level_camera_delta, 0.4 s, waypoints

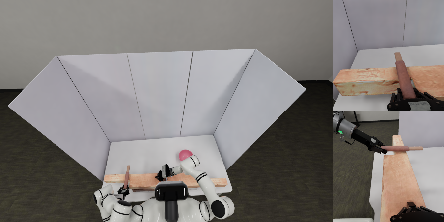R -78 1264 355, -72 70 -2, -3 0 100, 0. L -329 1262 280, -2 56 83, 100 0 2, 30. Camera 1421, 0 75 66, 100 -1 0

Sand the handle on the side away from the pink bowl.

R503503500500500499500 L471501499498500500470
